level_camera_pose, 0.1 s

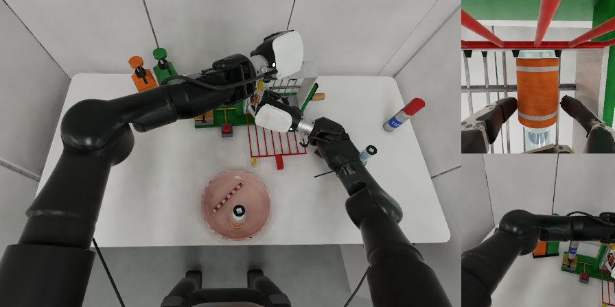R 114 607 462, -15 12 98, -99 0 -15, 45, tips 4 116 185, 6 184 179, 0 118 110, -25 125 117, -49 124 113. L 109 481 462, -20 71 67, 96 1 28, 36, tips 4 122 190, 4 176 186, 10 119 114, 34 124 118, 58 125 113. Camera 717, 3 92 40, 100 -3 0
R529652366485512598401500485045t500500500i500500500m500500500r500500500l500500500 L527620366480571567596501528036t500500500i500500500m500500500r500500500l500500500

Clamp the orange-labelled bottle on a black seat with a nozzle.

R529651362485512598401500485053i500499500 L529613361481571568596500527043t500501500
